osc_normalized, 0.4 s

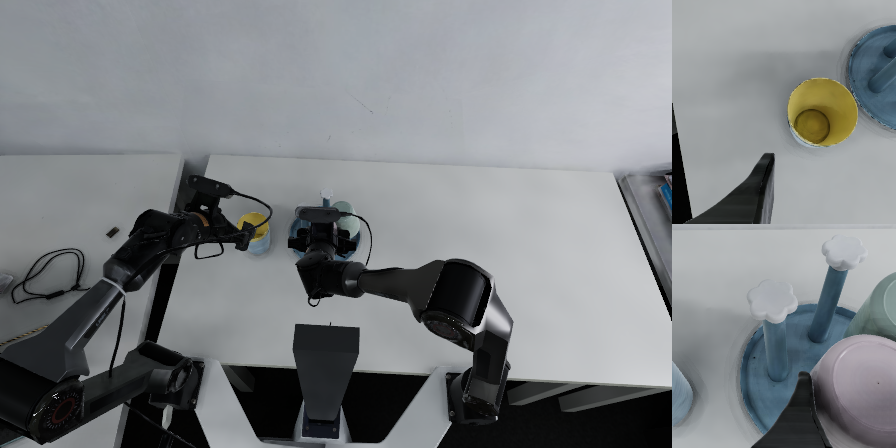R 314 17 130, 77 0 -64, 0 -100 0, 60. L 274 209 205, 55 -18 -81, -31 -95 0, 95. Camera -142 -15 900, 53 1 -85, 5 -100 2

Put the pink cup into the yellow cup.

[0.002, -0.002, 0.100, 0.005, 0.001, 0.000, -0.07, 0.000, 0.000, 0.000, 0.000, 0.000, 0.000, -0.85]
